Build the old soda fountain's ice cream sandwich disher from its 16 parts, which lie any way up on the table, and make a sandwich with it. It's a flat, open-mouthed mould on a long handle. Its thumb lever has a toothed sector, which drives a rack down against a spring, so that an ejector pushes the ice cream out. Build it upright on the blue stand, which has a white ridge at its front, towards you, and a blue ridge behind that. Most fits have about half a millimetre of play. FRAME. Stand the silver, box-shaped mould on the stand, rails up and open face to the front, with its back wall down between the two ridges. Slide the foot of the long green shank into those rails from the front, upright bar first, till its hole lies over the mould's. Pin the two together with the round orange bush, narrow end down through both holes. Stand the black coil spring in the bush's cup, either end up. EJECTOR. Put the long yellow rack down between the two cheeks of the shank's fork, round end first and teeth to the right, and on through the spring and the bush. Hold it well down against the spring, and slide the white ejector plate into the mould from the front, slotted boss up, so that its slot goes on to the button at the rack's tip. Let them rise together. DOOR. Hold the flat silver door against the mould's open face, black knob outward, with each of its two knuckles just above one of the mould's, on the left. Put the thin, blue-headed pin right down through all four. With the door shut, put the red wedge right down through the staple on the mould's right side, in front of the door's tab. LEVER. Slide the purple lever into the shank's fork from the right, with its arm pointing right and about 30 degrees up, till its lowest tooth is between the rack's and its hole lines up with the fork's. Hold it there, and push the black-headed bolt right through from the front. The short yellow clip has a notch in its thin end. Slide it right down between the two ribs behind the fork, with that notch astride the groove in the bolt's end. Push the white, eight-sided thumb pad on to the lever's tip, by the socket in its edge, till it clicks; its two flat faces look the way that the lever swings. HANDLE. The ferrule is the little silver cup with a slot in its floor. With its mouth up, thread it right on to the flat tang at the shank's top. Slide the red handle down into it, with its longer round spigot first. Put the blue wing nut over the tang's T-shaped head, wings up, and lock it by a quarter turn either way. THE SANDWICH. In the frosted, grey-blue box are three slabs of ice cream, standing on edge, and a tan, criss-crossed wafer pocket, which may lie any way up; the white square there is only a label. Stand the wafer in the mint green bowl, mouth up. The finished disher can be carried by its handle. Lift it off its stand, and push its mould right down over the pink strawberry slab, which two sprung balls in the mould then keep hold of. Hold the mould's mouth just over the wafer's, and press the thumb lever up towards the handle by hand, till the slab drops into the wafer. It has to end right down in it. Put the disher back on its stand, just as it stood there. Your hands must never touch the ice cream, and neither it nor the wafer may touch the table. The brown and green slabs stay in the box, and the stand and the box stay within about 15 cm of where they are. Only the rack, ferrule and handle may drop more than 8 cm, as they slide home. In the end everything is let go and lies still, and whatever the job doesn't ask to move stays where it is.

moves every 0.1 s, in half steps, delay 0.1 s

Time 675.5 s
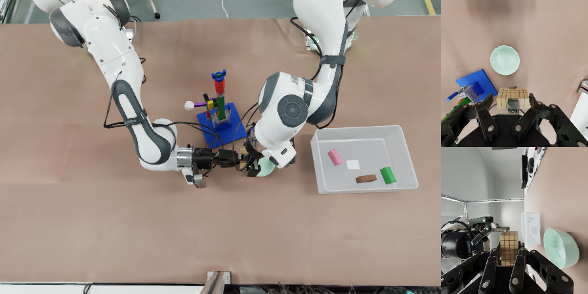C569 R514711319600498498502600500036e398643405 L511713319477597501499501400086e572615425

R501500505 L496498500
R501500505 L498490499
R501500505 L503480499
R502500504 L504472500
R502500504 L507466500
L508454502500500493500
L510446503499500486500
L508438502498500480500
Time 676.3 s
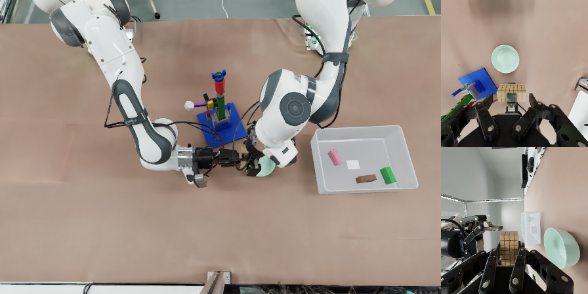C569 R515711319600498498502600500036e399643406 L511708319478597502499502400086e573615426

L505436503497500477500
R497502501511500502490 L503456502497500482500
R497502501522500502490 L502476501496500486500
R497502501550498502490 L503494499496500491500
R497502501572498500490 L505504499495502492500
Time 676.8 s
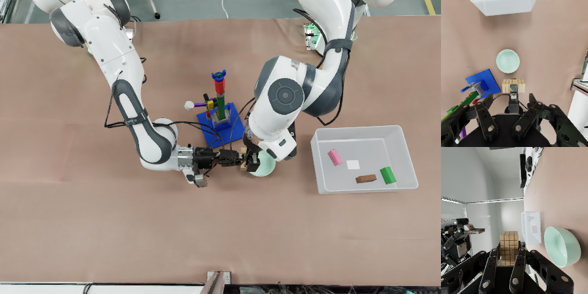C569 R515711319600498498502599510036e398643406 L511699320485599502499502400086e573614426

R497502501591498500490 L505506499497502494500
R498500499600498499490 L504506498497502494500
R497500498608500498490 L504506498497502494500
R496500495609500499490 L504506498497502494500
R496500495609500499490 L504506498497502494500
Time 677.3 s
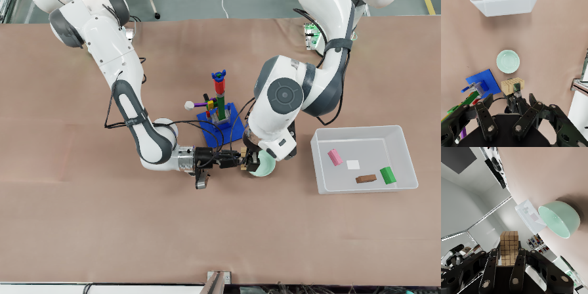C569 R515711320600499498502574567036e398643405 L511699320485599502499502400086e572614426

R498500496609500499490 L504506498497502494500
R498498496610500498490 L502506497497500494500
R498498496612498499490 L500506496
R497500498612498499490 L500504496
R498500496610498498490 L500502496
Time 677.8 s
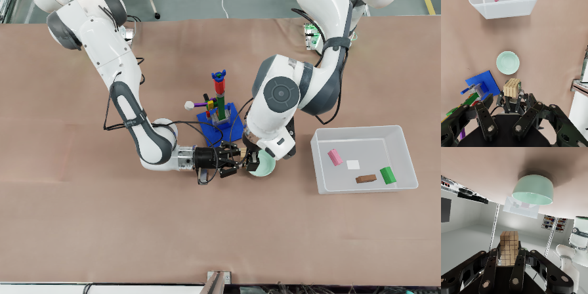C569 R514711320600499499501511599036e396643404 L511699320488599501499501400086e572614427

R498500496610500498490 L500502496
R499502497610500498490 L500500496
R499504497612500499490 L500500496
R499504497612498499490 L500500496
R498504499610498498490 L500502496
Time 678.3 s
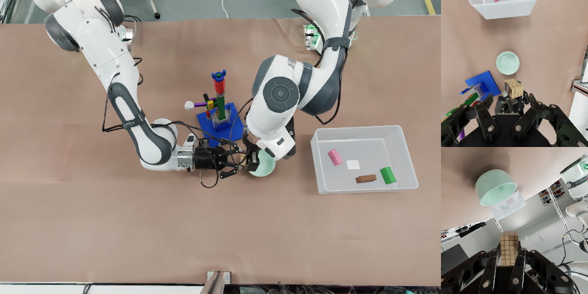C569 R514711320600499498501443582036e394643403 L512699320488599501499501400086e571615427

R498504496609498499490 L499502497
R498504496605500499490 L499502497
R499504497600500499490
R499504497585500497490 L498500496
R500504500573500499490 L499500497
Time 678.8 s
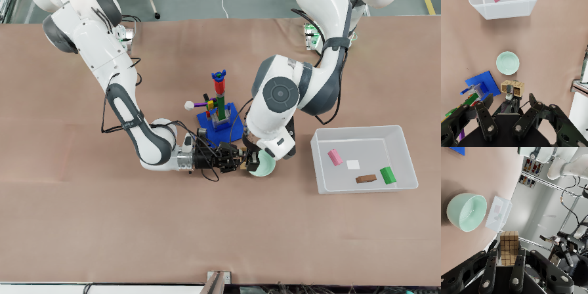C569 R514710319600499498500404530036e393643402 L512699320488599501499501400086e571615427

R498504499557500498490
R498504499544500500490
R498504499531500499490
R498504499521500501490
R500504500513500501490
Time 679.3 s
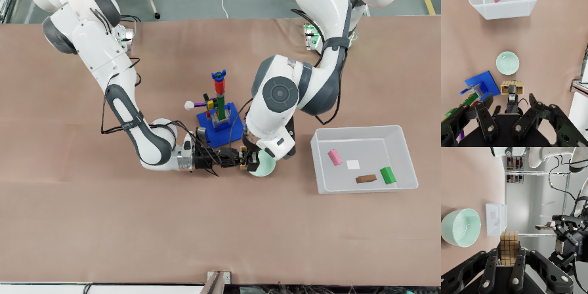C569 R514710319600499498499400504036e393643402 L512699320488599501499501400086e571615427

R499504502509500501490
R499504502507498500490
R499504502506498501490
R497504501
hold
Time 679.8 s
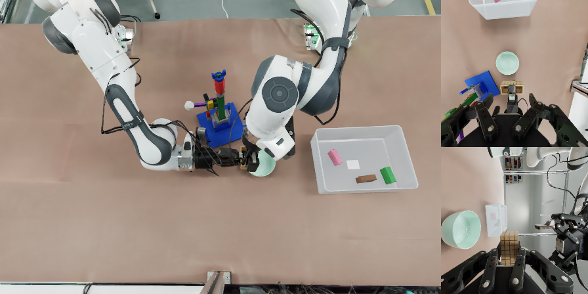C569 R514711319600499498499400502036e392643402 L512699320488599501499501400086e571615427

hold
hold
L499514502496500502500
L501530503495498504500
L498540503495498504500
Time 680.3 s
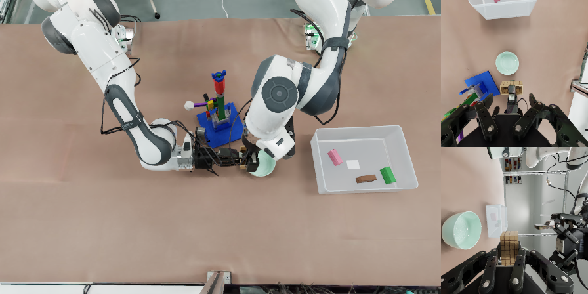C569 R514711319600500499500400500036e392643401 L511700319488599500499500400086e571615427

L499548506
L499536509
L496530507
L495526509
L493526508500500507500
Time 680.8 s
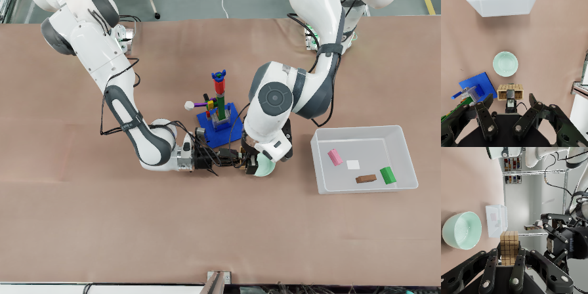C569 R514711319600499498499400500036e392643401 L512706319490599498500498400086e570616427

L493520508500500507500
L492522509500500507500
L489522510500500507500
L489524510502500508500
L489526510502500508500
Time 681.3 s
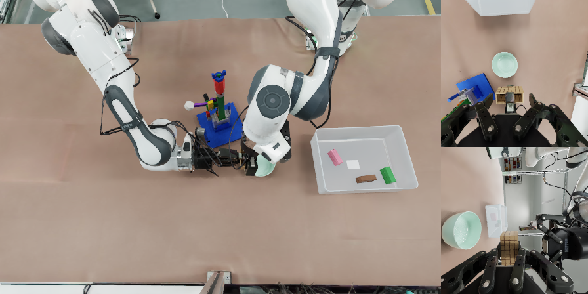C569 R514711319600499498499400500035e392643401 L512709319491600498500498400086e569617427

L489520510501500510500
L490514508501500510500
L489510510501500510500
L489506510501500510500
L489506510501500510500
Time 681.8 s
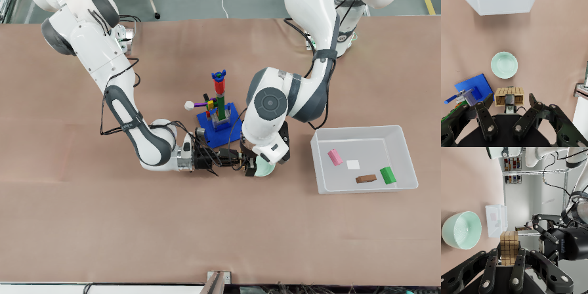C569 R514711319600499498499400500035e392643401 L512711318491600498500498400086e568618426

L491506511501500510500
L491506511501500510500
L490504513503500511500
L492502514504500509500
L493500512504500509500
L493500512504500509500
L493500512504500509500
L493500512504500509500
L493500512504500509500e507490504
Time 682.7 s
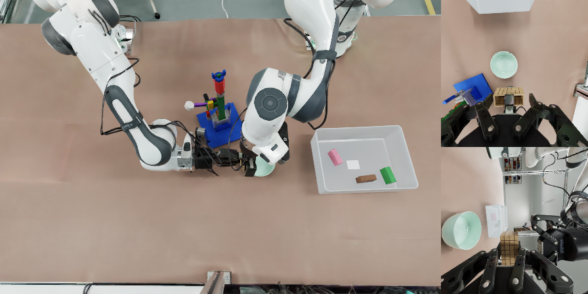C569 R514711319600499499499400500035e392643401 L511712318490599497500497400086e568618426

L494500510502502508500e510488503
L498498508501502505500e510488503
L499496506501504505500e510488503
L501494505
L501492505
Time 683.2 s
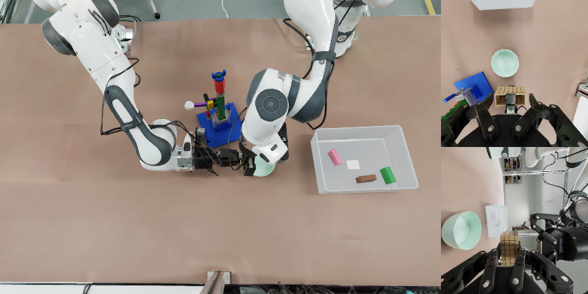C569 R514711319600499499499400500035e392643401 L510713319489599498501498400086e568618426

L501492505
L501492505
L501492505
L501492505
L501492505
L500494504
L501496503
hold
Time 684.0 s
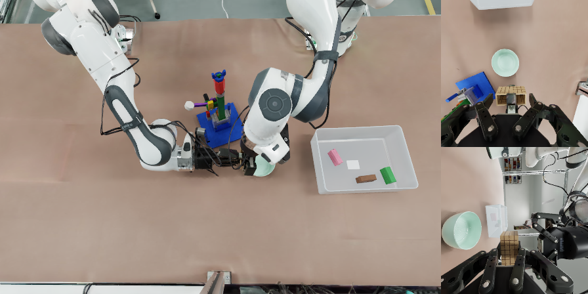C569 R514711319600499498499400500035e392643401 L511712320487599499499499400086e569617426

hold
hold
hold
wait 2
L498502499498498499460
L498502499498498499460
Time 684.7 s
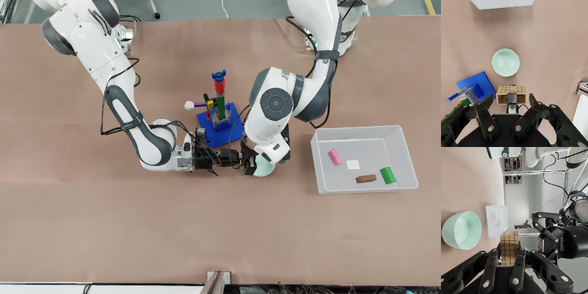C569 R514711319600500499500400500035e392643401 L510712320487599499499499400085e569616427

L500502500500498500460
L500502500500500500460
L500502500500500500460
L500502500500500500460
hold
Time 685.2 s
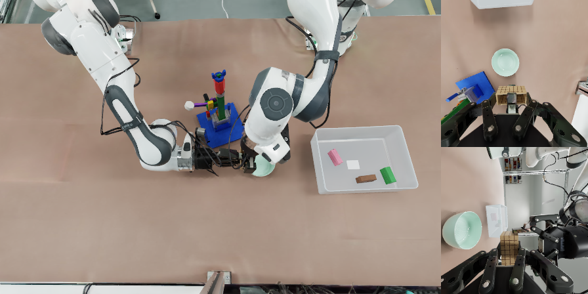C569 R514711319600500498500400500035e392643401 L510712320486599499499499400070e569616427

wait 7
R500498500501500498523
R500498500501500498523
R500498500501500498523
R500498500499500497516
hold
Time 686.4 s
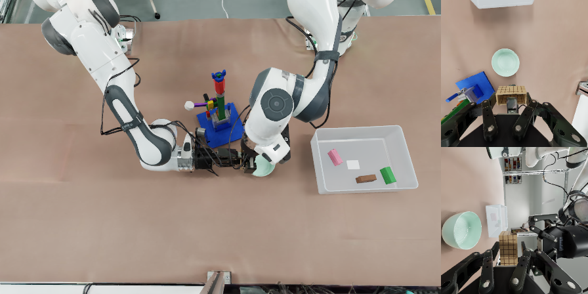C569 R514711319600500499500400500058e392643401 L511712320486599499499499400070e569616427

hold
L498496499
hold
hold
hold
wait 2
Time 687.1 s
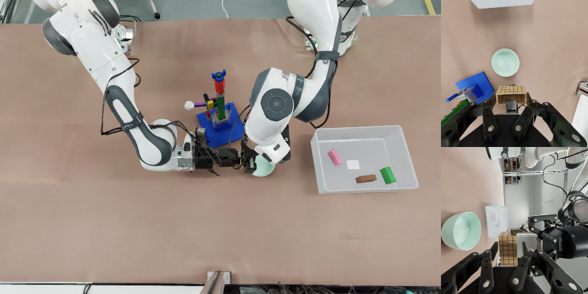C569 R514711320600499499499400499058e392644401 L511712320486599499499499400070e569616427

hold
R499498497
R489498496
R479498497
R470498499
R464500502
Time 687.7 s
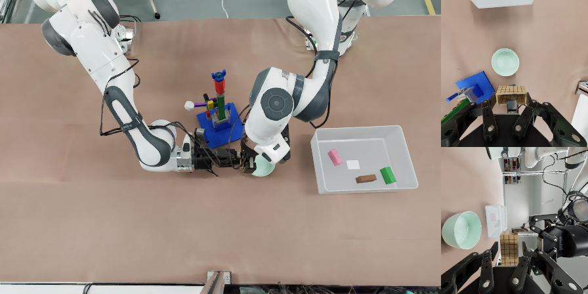C569 R513711318600498499498400500058e391644400 L510712320486599499499498400070e569616427

R456502507
R450500510
R445498514
R441494517
R441494514
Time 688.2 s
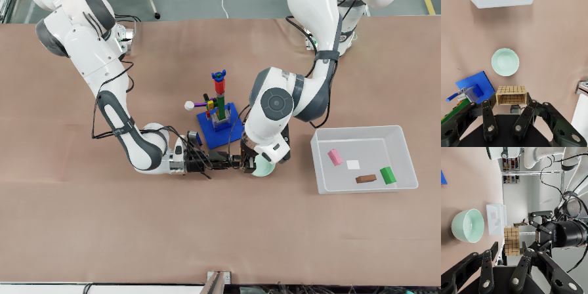C569 R506712317600496498496400500058e388643399 L510712320486599499499498400070e569616427

R443494510500500507500
R445494507500498507500
R445496507499498506500
R447496508499496506500
R447500508499496506500
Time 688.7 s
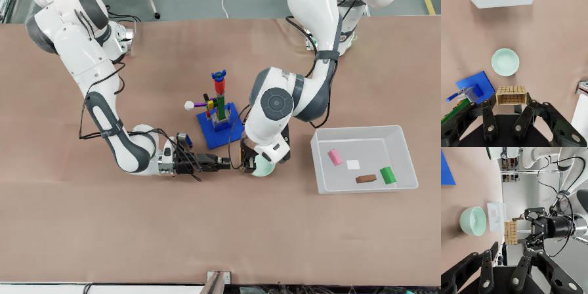C569 R497711314600496496496400500058e384640398 L510712320486599499499498400070e569616427

R454500510500496507500
R463500515500496507500
R471500518500494507500 L508512502500510496490
R474498520500494507500 L517522503500520496490
R479498520500494507500 L533546508501546494490
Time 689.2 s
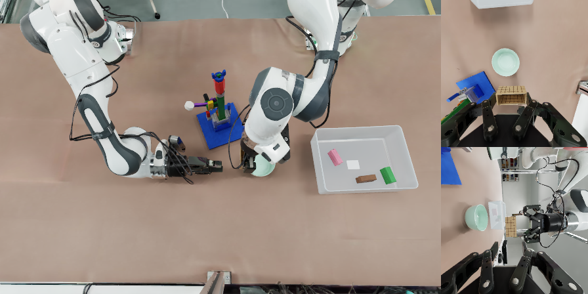C569 R491711312600496496496400500058e382639398 L510712320486599499496499400070e570617426

R483498520500494507500 L549568508502568492490
R487498522500494507500 L562584513503588490490
R489498523500496507500 L567590516503598490490
R489500523500496507500 L559580518503598495490
R489500523500496507500 L551568520504594498490
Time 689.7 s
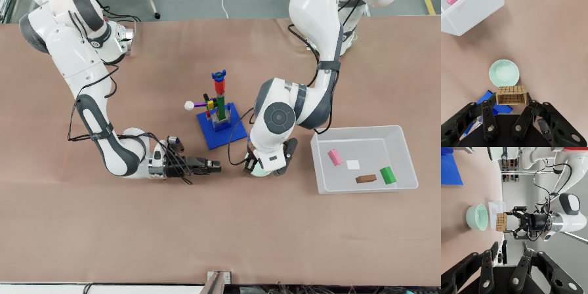C569 R491711312600496496496400500058e381639398 L519724323492599507447502415070e570619423

R490498522500496507500 L542552520503586499490
R490498522500496507500 L537542517502580501490
R490498522500496507500 L530532516501574503490
R490498522500496507500 L527528513501568503490
R490498522500496507500 L523528511499556502490
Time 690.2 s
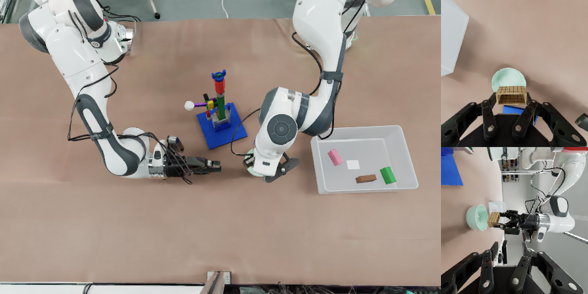C569 R491711312600496496496400500058e381638398 L525731326495599512412502452070e572620420

R490498522500496507500 L519528511499546502490
R490498517500496507500 L514530508499532502490
R493498512500498504500 L511534504497522501490
R494500506 L510532499497514501490
R498504503 L511530497496510500490
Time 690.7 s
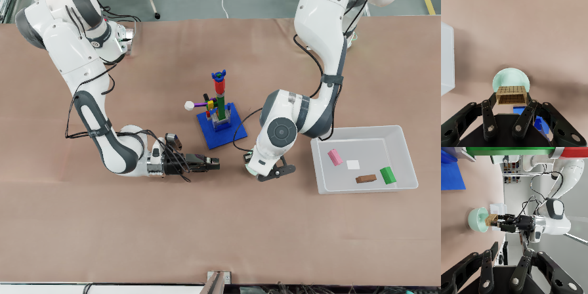C569 R489710315600498498498400500058e381636399 L526735328496599514405501470070e573620419

R499506502 L509526496496506500490
R500506500 L509522496496504500490
R501504498 L506516497
R501504498 L506514497
R501504498 L506512497
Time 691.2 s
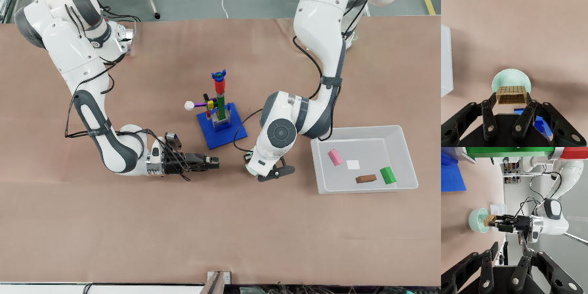C569 R489711315600498498498400500058e381636399 L526737328496599514404501471070e573621419

R501504498 L506512497
R501504498 L506512497
R501504498 L508512498
R501504498 L507508500
R499502497 L504502500
R500502496
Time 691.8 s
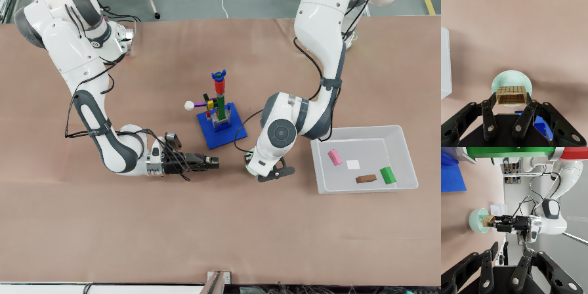C569 R489711315600498498498400500058e381636399 L527739327497599513404500472070e573621418

R502502497
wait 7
L499504502
L499510502
L501524503
L502538501
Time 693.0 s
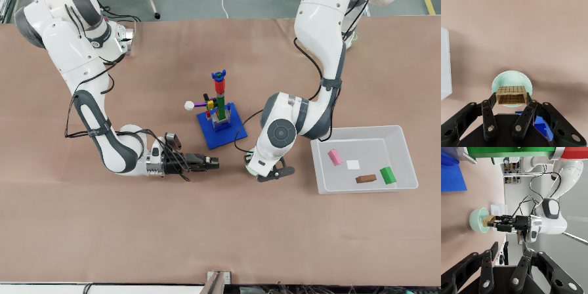C569 R489711315600499498499400500058e381636399 L527739327497599512404500472070e573621418

L502546501
L499554497500502500490
L499552495
L495548492
L496540491
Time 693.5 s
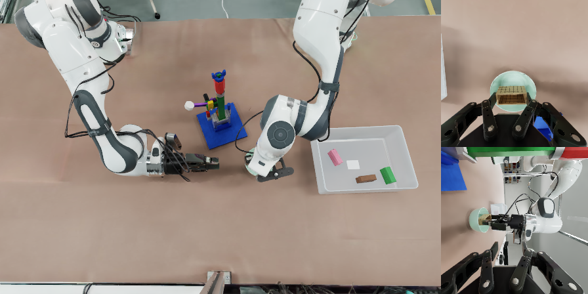C569 R489711315600499498499400500058e381636399 L528745328497599512404501473070e573622417

L494532490
L494526490
L493522491
L492518490
L492516490
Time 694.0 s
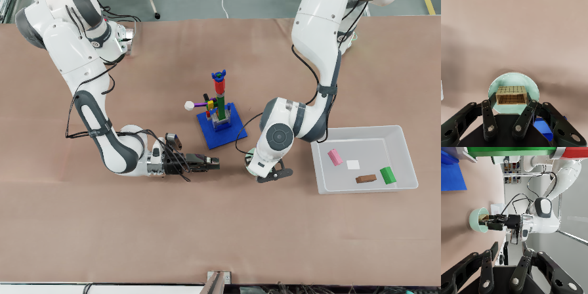C569 R490711315600499498499400500058e381636399 L528748328498599512404501474070e572624416

L492516490
L492516490
L492516490
L492514490
L492510490
L491506492
L494502494
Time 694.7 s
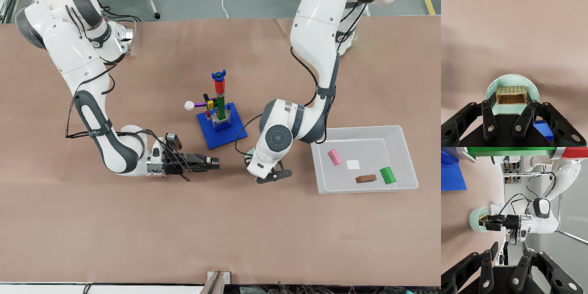C569 R490711315600499498499400500058e381636399 L528750328498599512404501473070e572625416

L495498497
hold
L501496503
L501496503
L501496503
L501496503
L501496503
L501496503
L501496503
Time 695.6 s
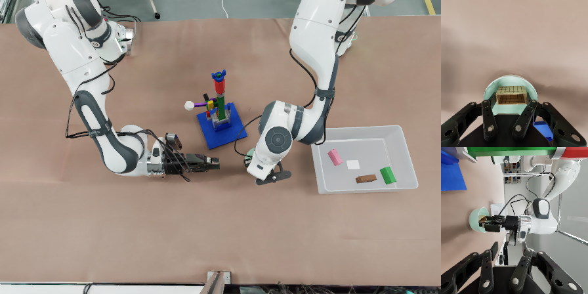C569 R490711315600499498499400500058e381636399 L527750327497599512404500473070e572626415

L501496503
L501496503
L502496504
L502498504
hold
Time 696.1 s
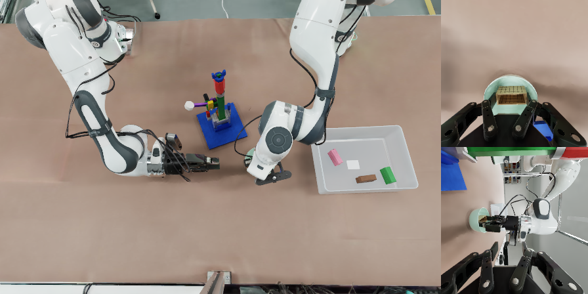C569 R490711315600499498499400500058e381636399 L527750327497599512404500473070e572626415

L501500503500500500514
L499502502500500500507
L499502502500500500507
hold
hold
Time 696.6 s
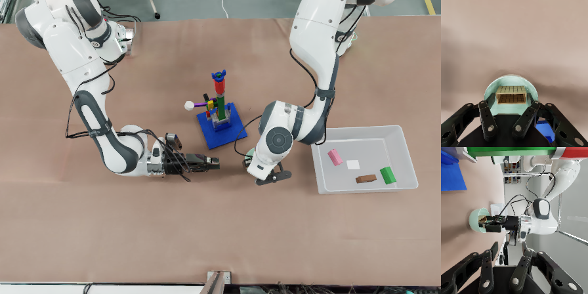C569 R490711315600499498499400500058e381636399 L527750327496599513404500473076e572626415

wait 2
L500494500
L500488500
L500478500
L500466500
L499456502
L500446504
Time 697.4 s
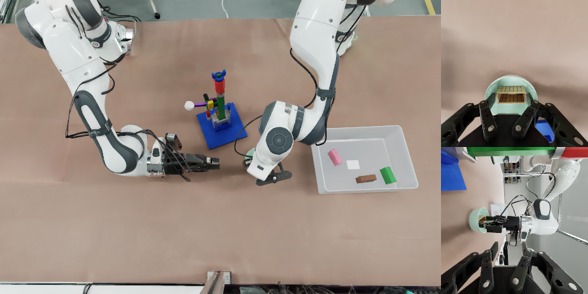C569 R489711315600498498498400500058e381636399 L527748326496599513404500473076e572626416

L500444507
L504444509
L506450510
L508456510
L508466510
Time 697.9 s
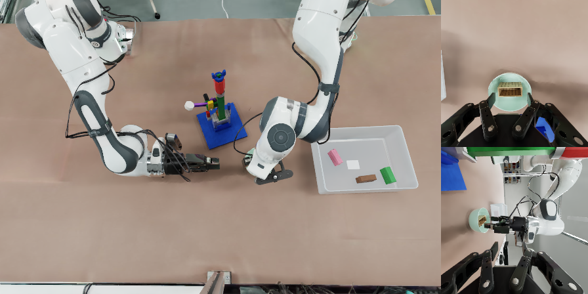C569 R489711315600498498498400500058e381636399 L526741326495599513404499473076e573623417

L510474511
L510480511
L511484509
L511486509
L511486509
L511486509
L511486509
L511488509
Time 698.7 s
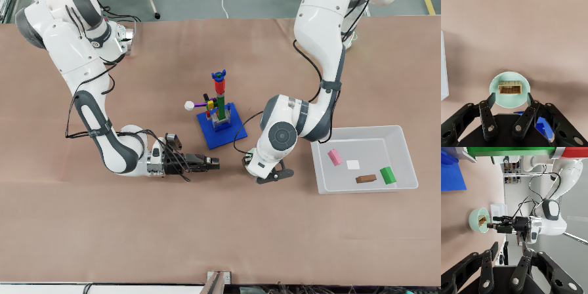C569 R489711315600498498498400500058e381636399 L526739326495599513404498473076e573622417

L511490509
L511496509
L509500508
L506502506
hold
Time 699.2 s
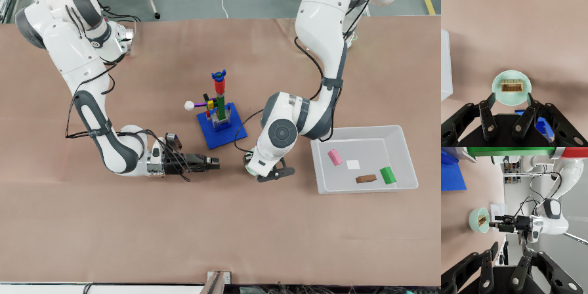C569 R489711315600498498498400500058e381636399 L527737327496599513404500473076e574621418

hold
hold
L499502497
L498502496
L498502496
L498502496
L498502496
L498502496
L498502496
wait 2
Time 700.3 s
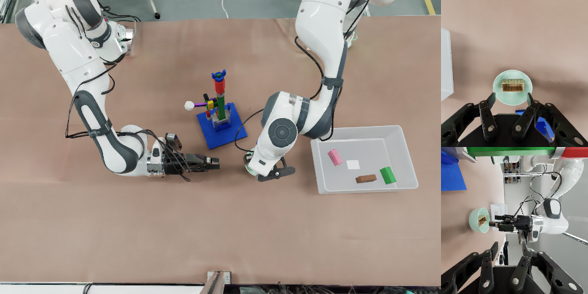C569 R489711315600498498498400500058e381636399 L527737327497599513404500473076e574620419

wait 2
L502486508
L503470518498500499500
L508432542494498499500
L514396564490498497500
L518360587488498497495
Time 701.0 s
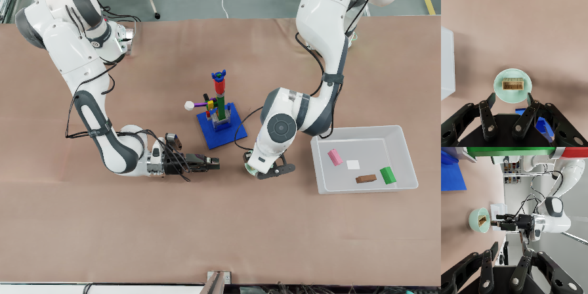C569 R489711315600498498498400500058e381636399 L527732329498600510404501473076e576614424

L521338605486498496495
L520330616485496498492
L517334621485496498500
L511346620485496498493
L505356614485496498500
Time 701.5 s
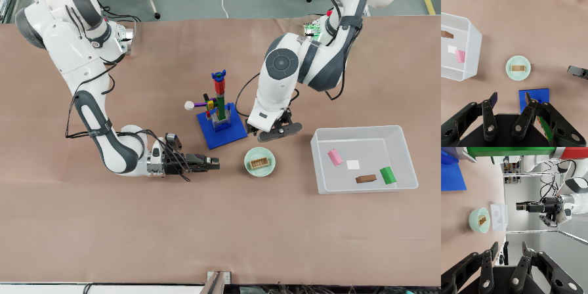C569 R489711315600498498498400500058e381636399 L528702347502600497404501471068e589596442

L499372604488496497494
L495382592488496497500
L489396577488496497494
L483406569489498496500
L478416561489498496494
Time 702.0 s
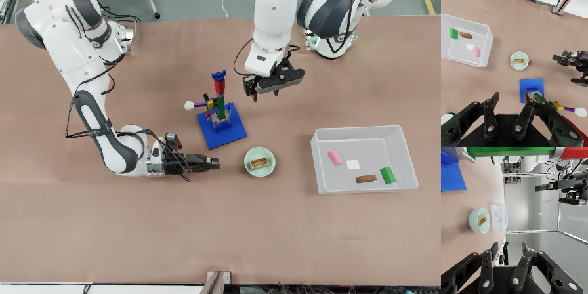C569 R489711315600499498499400500058e381636399 L525680363504599487405500469059e604588455

L474422556487496495500
L471428550487496495495
L468430546487496495500
L462430540488496493494
L456430535486496492500
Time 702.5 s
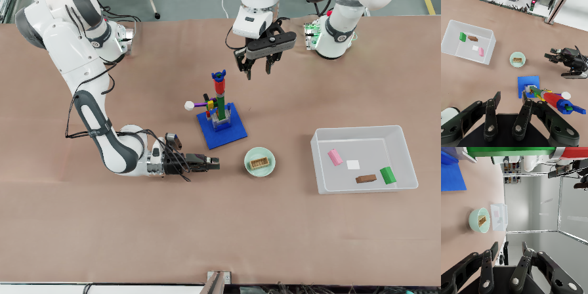C569 R489711315600499498499400500058e381636399 L519668374507597478405499468054e610586460

L447432527483496493500
L440438523483494493500
L434446517484494491500
L429456510483494490500
L417468495481494489500
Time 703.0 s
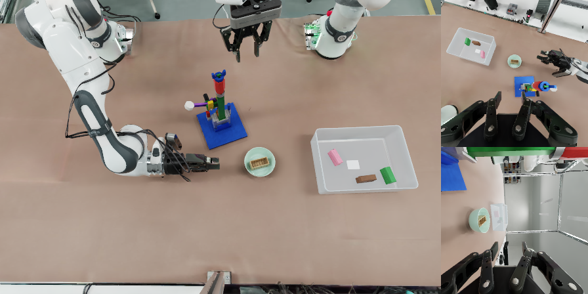C569 R489711315600499498499400500058e381636399 L509658381509594468406498466050e607587461

L408480487482494487500
L401492479482492487500
L399498471482492487500
L409508465484492488500
L423514462486494489500
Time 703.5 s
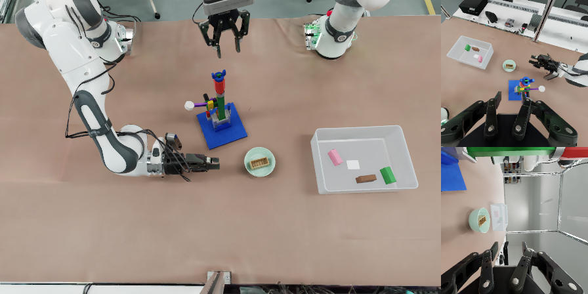C569 R489711315600499498499400500058e381636399 L494657380514589457407497465050e596589460

L447518464492494490500
L466518466495494492500
L481512473497496494500
L490506473
L493502477
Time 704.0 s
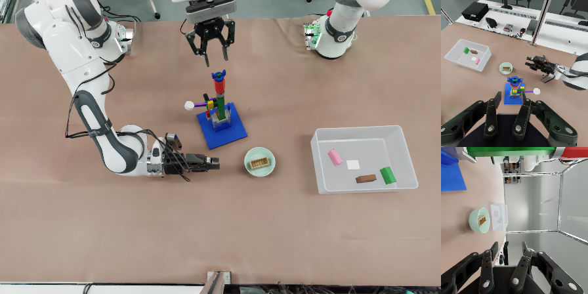C569 R489711315600499498499400500058e381636399 L489662377517587453407499464050e587592458

L493500477
L492500479
L491500481
L490500482
L490500482
L490500482
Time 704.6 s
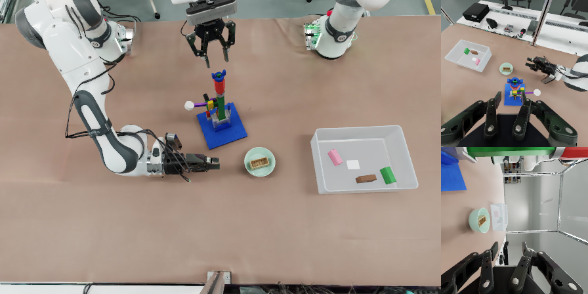C569 R489711315600499498499400500058e381636399 L489662376518587453407499463050e586592458

L492500486
L495498492
hold
L503496502
L505496503
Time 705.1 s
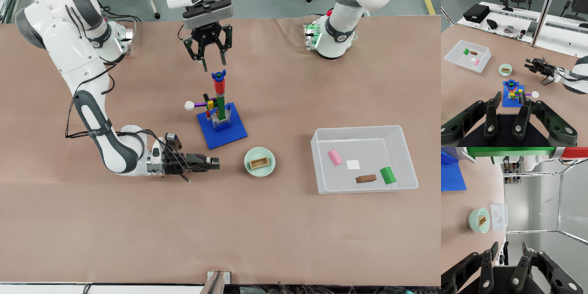C569 R489711315600499498499400500058e381636399 L487662374518586452407499462050e584593457

L507496504
L507496504
L506496506
L506496506
L506496506
L506496506
L506498506e504498500
L504498505e504498500
L504498505e504498500
L502498504e504498500
